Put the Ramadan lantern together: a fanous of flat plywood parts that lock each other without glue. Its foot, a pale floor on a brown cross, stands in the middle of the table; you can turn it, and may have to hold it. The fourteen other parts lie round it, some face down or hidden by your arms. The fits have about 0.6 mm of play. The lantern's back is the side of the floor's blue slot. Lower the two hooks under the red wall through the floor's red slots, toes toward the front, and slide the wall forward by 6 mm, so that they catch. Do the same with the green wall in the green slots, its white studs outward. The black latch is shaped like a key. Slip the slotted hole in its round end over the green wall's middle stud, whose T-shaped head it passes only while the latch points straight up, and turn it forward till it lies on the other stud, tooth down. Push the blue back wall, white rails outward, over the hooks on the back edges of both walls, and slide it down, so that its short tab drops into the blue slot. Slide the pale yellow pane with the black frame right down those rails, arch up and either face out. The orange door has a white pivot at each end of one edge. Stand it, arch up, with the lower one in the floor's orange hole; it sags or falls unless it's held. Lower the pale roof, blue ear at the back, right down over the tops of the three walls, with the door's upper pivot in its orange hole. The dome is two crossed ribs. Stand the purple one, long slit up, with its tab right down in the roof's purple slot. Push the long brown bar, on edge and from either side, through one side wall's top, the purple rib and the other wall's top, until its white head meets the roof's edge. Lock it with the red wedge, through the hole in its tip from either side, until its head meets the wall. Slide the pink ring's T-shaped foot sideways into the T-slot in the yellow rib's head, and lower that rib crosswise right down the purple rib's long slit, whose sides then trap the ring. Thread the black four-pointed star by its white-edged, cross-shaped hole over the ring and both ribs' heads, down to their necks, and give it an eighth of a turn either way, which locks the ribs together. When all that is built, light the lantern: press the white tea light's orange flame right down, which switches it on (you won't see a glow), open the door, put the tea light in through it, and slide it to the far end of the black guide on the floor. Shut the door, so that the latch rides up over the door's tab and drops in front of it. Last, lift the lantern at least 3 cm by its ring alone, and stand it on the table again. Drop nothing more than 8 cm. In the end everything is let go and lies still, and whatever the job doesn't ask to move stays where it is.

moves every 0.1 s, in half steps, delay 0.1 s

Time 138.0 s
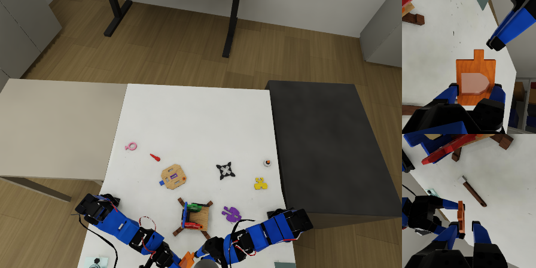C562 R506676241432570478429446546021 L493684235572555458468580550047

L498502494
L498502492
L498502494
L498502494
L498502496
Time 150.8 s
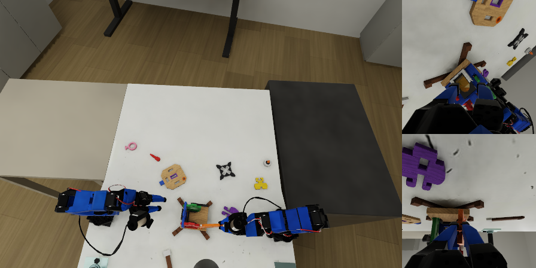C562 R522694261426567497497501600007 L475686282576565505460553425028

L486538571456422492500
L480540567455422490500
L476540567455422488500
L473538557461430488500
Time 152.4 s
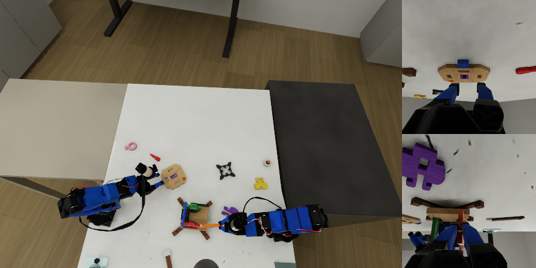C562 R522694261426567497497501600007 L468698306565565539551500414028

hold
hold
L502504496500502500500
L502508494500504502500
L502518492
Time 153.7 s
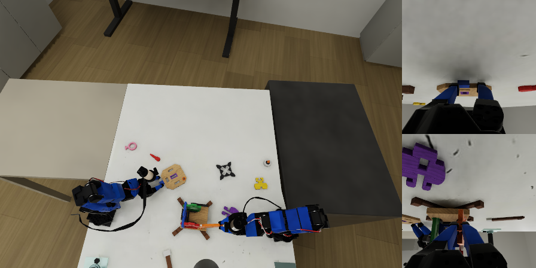C562 R522694261426567497497501600007 L467706305566565538551499414028

L501500512506498502489
L503496510504500500476
L504496506504500500481
L504496504504502498485
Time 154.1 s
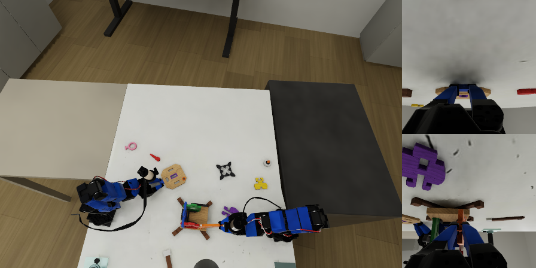C562 R522694261426567497497501600007 L467707306565565539552500414015

L504496504504502500485
L506496504504502500485
L506496504
L504496502
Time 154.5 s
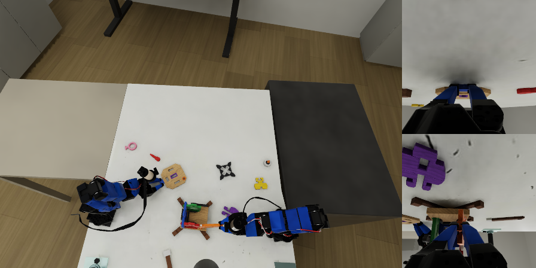C562 R522694261426567497497501600007 L467707306565565539551500414015

hold
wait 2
L498498498
L494496496498500502490
L498482494498502502490
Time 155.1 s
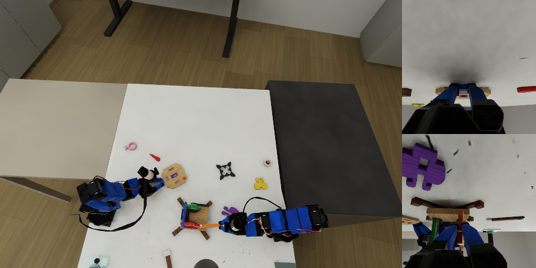C562 R522694261426567497497501600007 L468706306565564539551501414015

L502468492500506502490
L509446481502512498490
L515430473504518494490
L518418457506528492490
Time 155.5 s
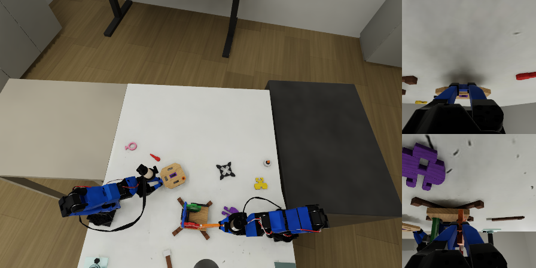C562 R522694261426567497497501600007 L467699304565567536548501412015

L517412443506536494490
L521420437504540496490
L527430437502540498490
L549446435502542498490
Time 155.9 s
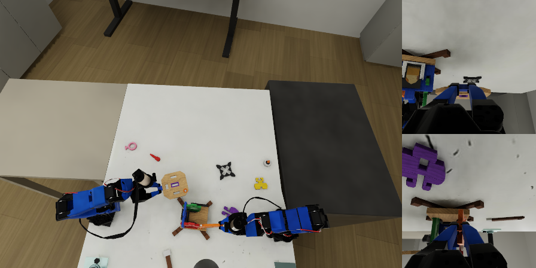C562 R522694261426567497497501600007 L472680291574564519522503403015

L567462434504542498490
L565480433502540498490
L561486433502536496490
L538506452502524502490
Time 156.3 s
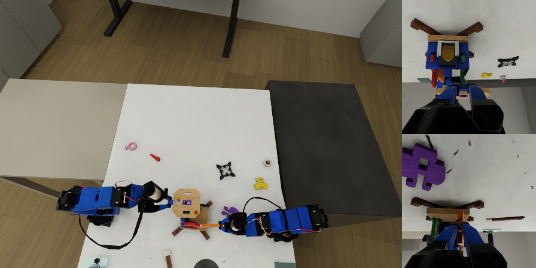C562 R522694261426567497497501600007 L483676280576565502498505400015

L517518471500514502490
L505514486500506500490
L502508492
L500508494
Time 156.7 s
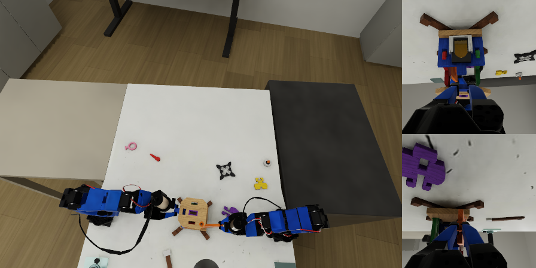C562 R522694261426567497497501600007 L487677276576565496490505401015

L500506494
L498504494
L498504494
L498504494
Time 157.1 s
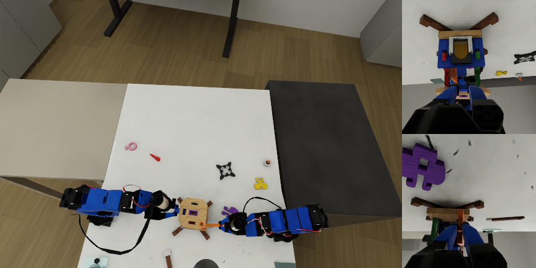C562 R522694261426567497497501600007 L487677276576565496490505401015

L500502496
hold
hold
hold
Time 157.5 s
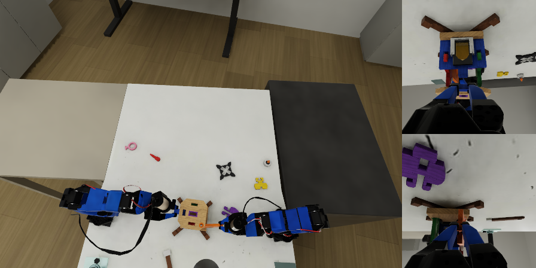C562 R522694261426567497497501600007 L487678275576565495490505401015

L496506500496496504490
L494510504494492508490
L494508504494492506490
L494508504492490506490
L496508506494492504490
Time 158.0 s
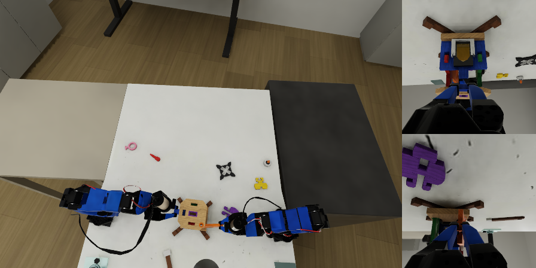C562 R522694261426567497497501600007 L487678275575566495492503400015

L500508504498496500490
L500512502
L500512504
L498510504
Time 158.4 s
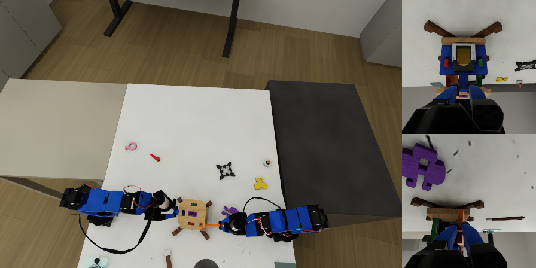C562 R522694261426567497497501600007 L486681275574567495493501400015

L498510504
L500510504
L500510504
L498508504
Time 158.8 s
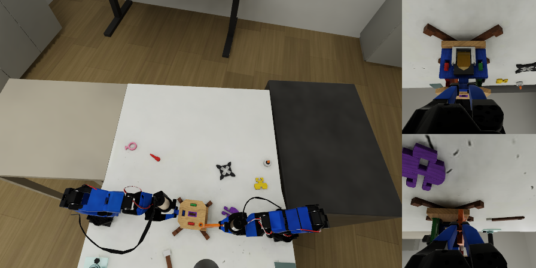C562 R522694261426567497497501600007 L486682275574567495493501400015

L498504504
hold
hold
hold
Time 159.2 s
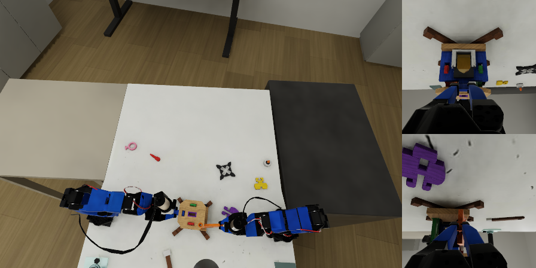C562 R522694261426567497497501600007 L486683275574567495493501400015

hold
L500504502498498498490
L500506500
L498506504498498498490
L498510502
L500514500
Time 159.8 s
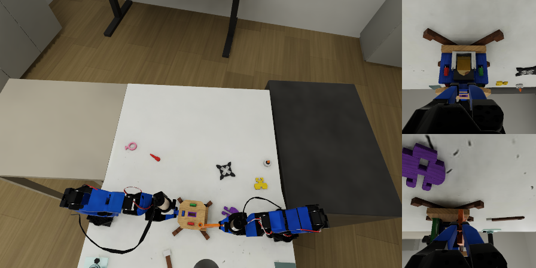C562 R522694261426567497497501600007 L486685275575566495493501400015

L500512500
L498510502
L498512502
L498514500
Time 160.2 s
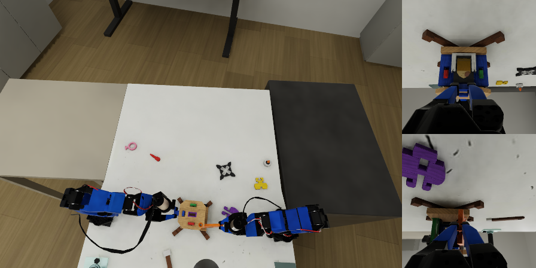C562 R522694261426567497497501600007 L486686275576564495493500400015

L498510502
L498508502
L496508500
L496506502
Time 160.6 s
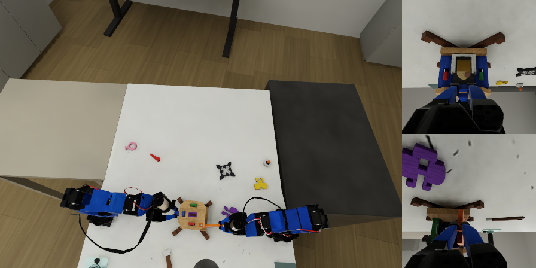C562 R522694261426567497497501600007 L486686275577564495493500400015

L496506502
L496506502
L498506500
L498504500
L498504500
hold
L500500496500502502514
L500498492500504500509
L502498492500504500506
L502494494
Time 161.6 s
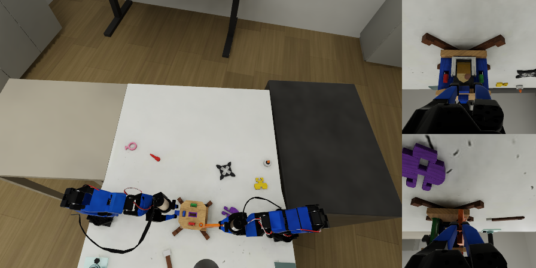C562 R522694261426567497497501600007 L486687275576565495493500400023

L502488496500502496500
L500484496500502494500
L492472494
L484462495
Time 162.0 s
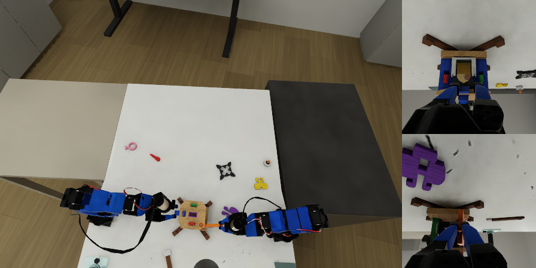C562 R522694261426567497497501600007 L485687275575566495494500400023

R500500500502500500514 L468448498
R500500502502500500509 L452438499498502496500
R500500504502500500506 L450440499498502496500
R496494504 L452448499500502496500
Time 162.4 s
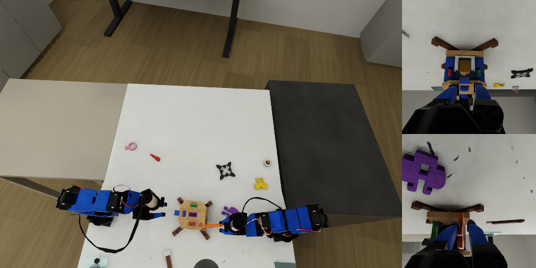C562 R523695261427569497497501600015 L476680276572569495494500400023

R498490504 L472464497500504494500
R500486502502498506500 L490474497500504492500
R508468502503498510500 L496484496500502494500
R518456501502500508500 L500484496500502494500
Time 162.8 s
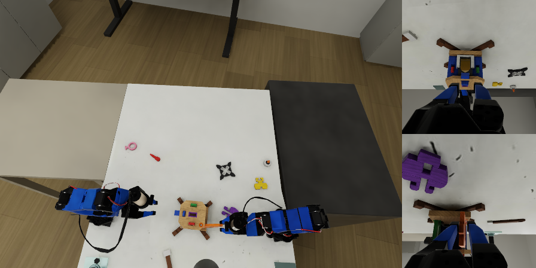C562 R524694262427568498497500600015 L470675276572570495494500400023

R516452501500500506500 L502486496500504494500
R510450501 L502488496500504494500
R502462502502500506500 L502488496500502494500
R498478502 L502488496500502494500
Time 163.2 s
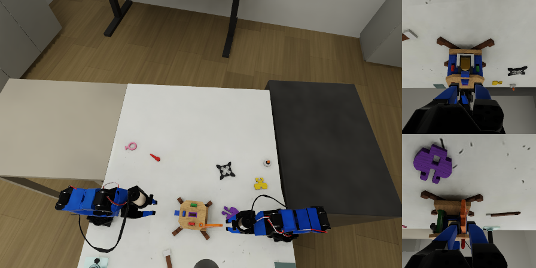C562 R528686262427568498497500600015 L470675276572569495494500400023

R498488502 L500490496
R498490502 L500494498
R498492500
R498492500
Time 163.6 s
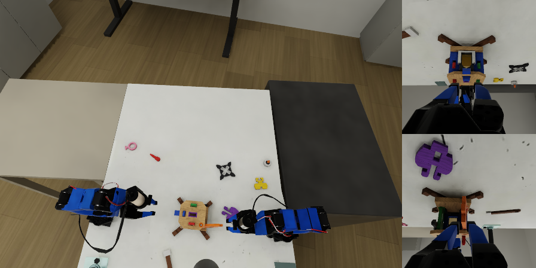C562 R528685262427568498498500600015 L471674276573568495493500400023

R498490500
R498490500
R498494500
hold
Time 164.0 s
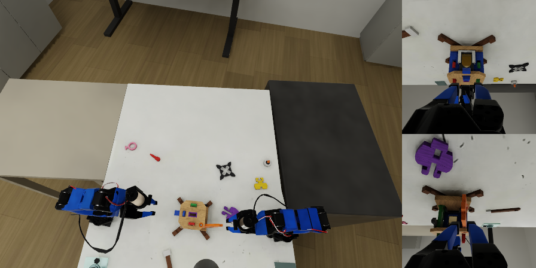C562 R528685262426568498497500600015 L471674276574568495493500400023

hold
R500490500 L502502502506504502500
R502484500 L504504502510508503500
R504460500 L508506506530524504500
R506438500 L512508507548540505500
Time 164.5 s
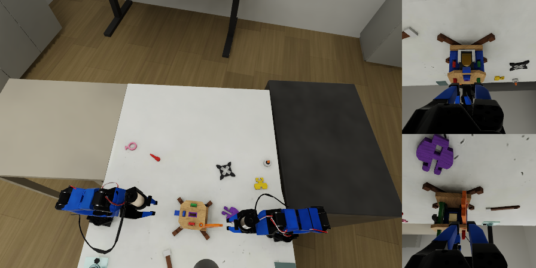C562 R528680262426567498497500600015 L471674276573569495483510402023

R502450500 L514510507558552507500
R502476500 L514510507564560507500
R502494500 L514510507564562507500
L516512505563564509500
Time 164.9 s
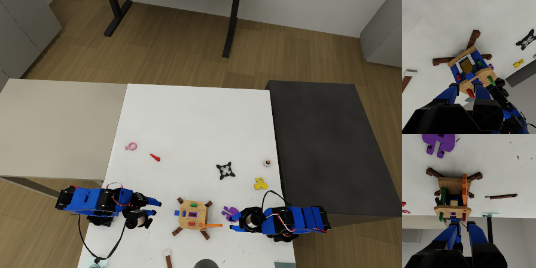C562 R529672262425566498497500600015 L473675276567574496447544428023

L516512505561564509500
L514514505559566509500
L512514505559568509500
L512516505557568509500
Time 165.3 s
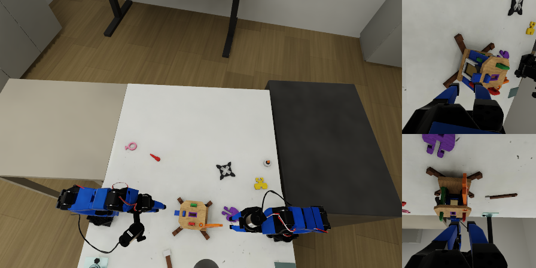C562 R529672262425566498497500600015 L475678275561579498421560490023

L512516507555568509500
L510516507553570511500
L508518508551572511500
L506518508549574513500
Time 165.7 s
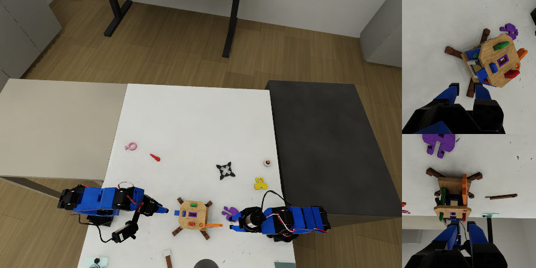C562 R529673262425566498497500600015 L477681275554584500431545556023

L506520508547574514500
L505520510545576514500
L503520512543576516500
L503520512541576514500
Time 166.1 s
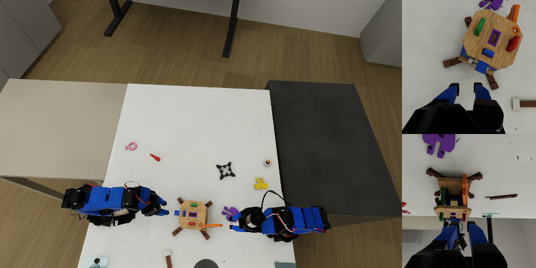C562 R529673262425566498497500600015 L478684276547588501476512596023

L501520512539578514500
L503520514537580516500
L503518516535580516500
L503518518533580514500
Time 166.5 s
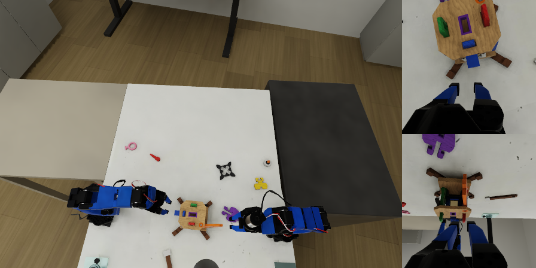C562 R529673262425566498497500600015 L479688277540592501537482591023

L505524520525568519500
L509528522519554523500
L516536529508528532500
L522544533500502540500
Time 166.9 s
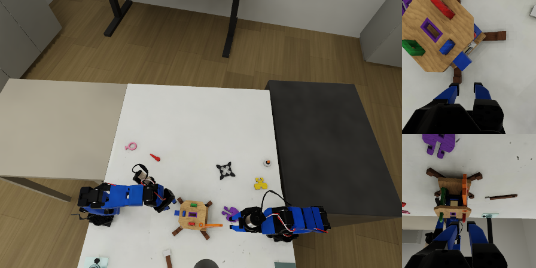C562 R529673262425566498497500600015 L481692281527596502577477559023

L522544533496492538500
L520540531496492532500
L511526523497494520500
L505514514499496510500
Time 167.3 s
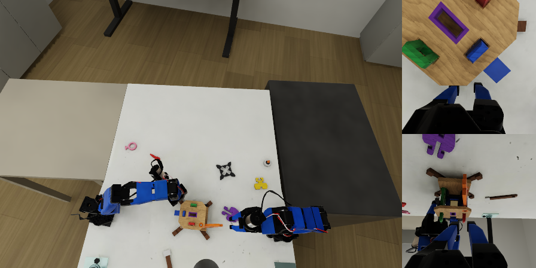C562 R529673262425566498497500600015 L485700286503600501579497562023

L500508508
L498506508
L496504508
L496504506
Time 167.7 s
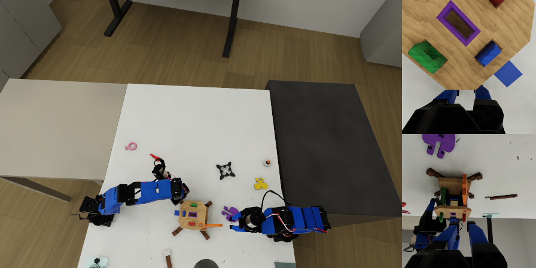C562 R529673262425566498497500600015 L486700286501600500578499562023

L496506506
L496506506
L496504504
hold
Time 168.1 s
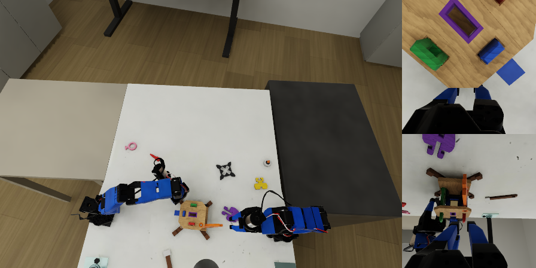C562 R529673262425566498497500600015 L486700287501600500578499563023

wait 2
L500506500
L500508500
L498512500
L500516500
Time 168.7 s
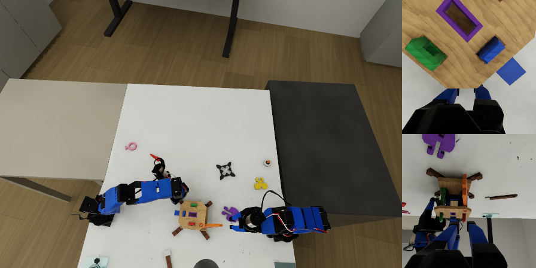C562 R529673262425566498497500600015 L485701287499600500578501563023

L500512502
L500508502
L500510500
L500516498
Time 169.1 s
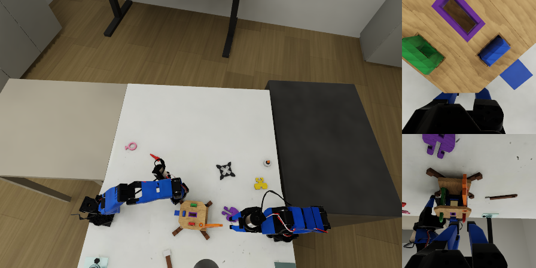C562 R529673262425566498497500600015 L485704287499600500578501563023

L502518500
L500520500
L500508494500500498491
L499496488500500496491
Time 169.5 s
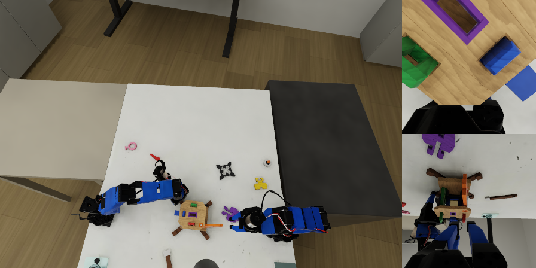C562 R529673262425566498497500600015 L485707287499600500578501563022

L501496490500500496479
L502498494500502498484
L504498494500502498487
L504498494500500498487
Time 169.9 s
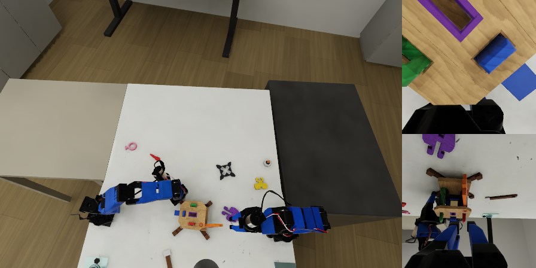C562 R529673262425566498497500600015 L484707287499600500578501563014

L504498494500500498487
L504498494
L502500496
L502500496
L502498496
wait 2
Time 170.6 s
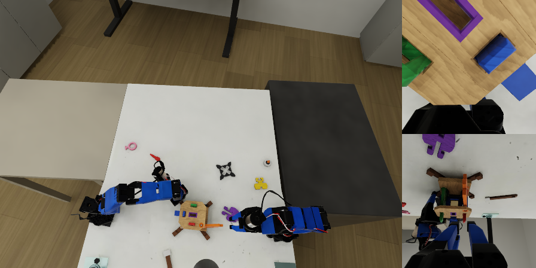C562 R529673262425566498497500600015 L484707287499600500578501563014

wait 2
L496500494500492500490
L491500490500482500490
L487500489500476500490
L485500489500472500490
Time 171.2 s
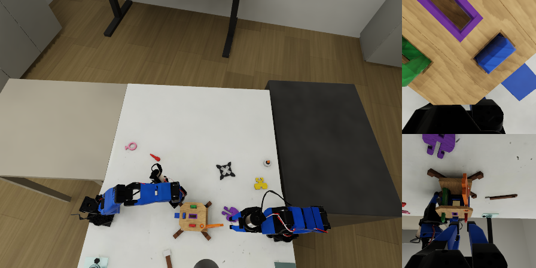C562 R529673262425566498497500600015 L483707284499600500572501569014

L485500485500468500490
L485498483500466500490
L487498481500462500490
L487500479500458500490
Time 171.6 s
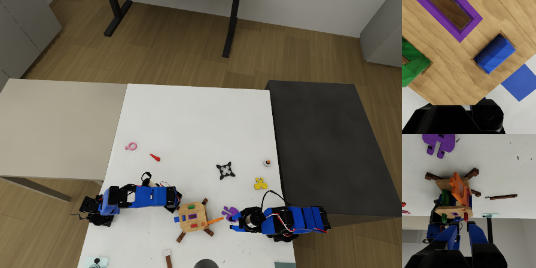C562 R529673262425566498497500600015 L480707280499600500555501584014

L489500479500458498490
L489498477500458498490
L493500472500456500490
L494500470500456500490
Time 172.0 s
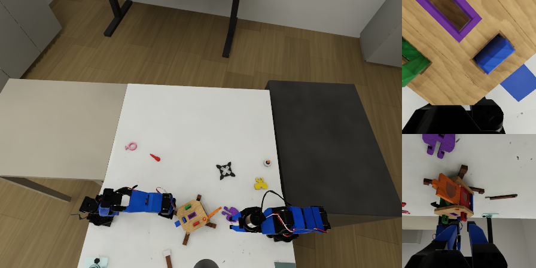C562 R529673262425566498497500600015 L478707274499600500525500597014

L499500472500454500490
L503502472500456502490
L505502474500456502490
L505500474500456502490
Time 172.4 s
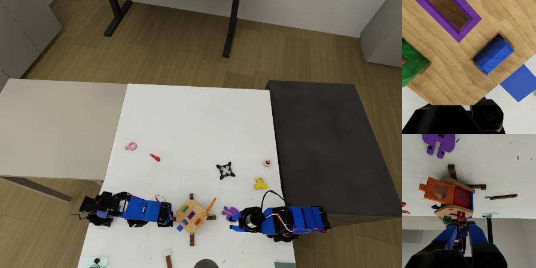C562 R529673262425566498497500600015 L478707267499600500487500599014

L507500474500460500490
L511500475500462500490
L513500477500464500490
L513500479500466500490
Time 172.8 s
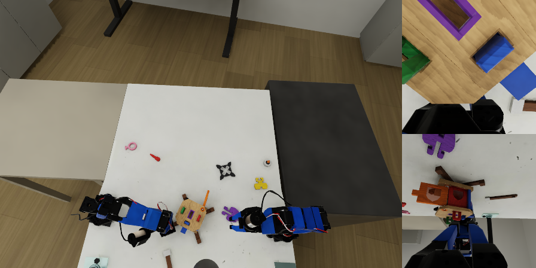C562 R529673262425566498497500600015 L479707262500600500462500593014

L513500483500468502490
L513500485500470502490
L513500489500474500490
L512500493500476500490
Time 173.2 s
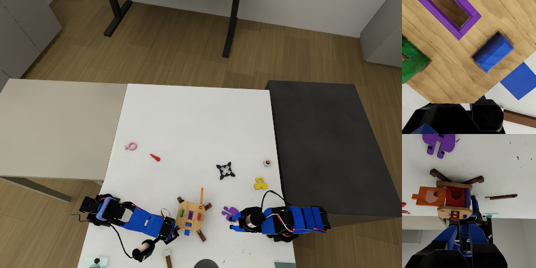C562 R529673262425566498497500600015 L482707257500600500441500581014

L508500498500486502490
L504500502
hold
hold
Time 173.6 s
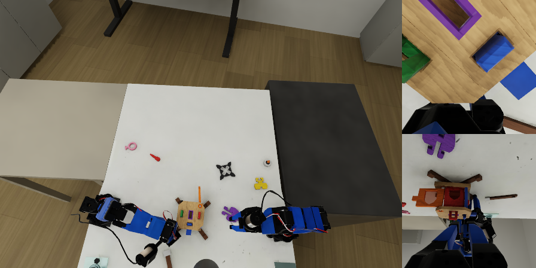C562 R529673262425566498497500600015 L483707256500600500437500577014

hold
hold
R500506504498504496526 L500498504500500500514
R498508506497508490526 L500498504500500498511
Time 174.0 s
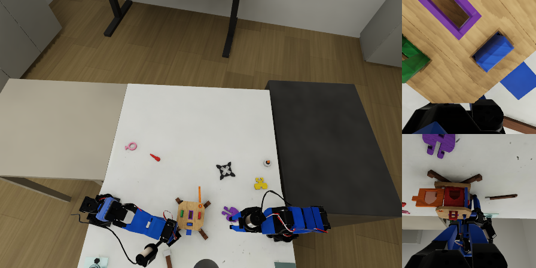C562 R529673262425567498497500600019 L483707256500600500437500577014

R497536522492520466517 L500500508500500498508
R496558536489532446500 L499502510
R501576548484540431500 L498494506
R501582552482546425500 L502490506
